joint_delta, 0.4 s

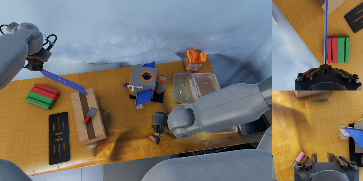R joints 63 58 -119 133 96 -28 19, 349 -80 107, 28 21 -94, 95 -21 24, 29. L joints 113 61 -51 -69 -22 -12 56, 628 421 254, 21 26 -94, -85 52 -5, 3. Camera 103 34 990, 44 -6 -90, -13 -99 0

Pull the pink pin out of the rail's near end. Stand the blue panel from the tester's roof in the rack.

R599478364496159613364501 L579444534631553378450497
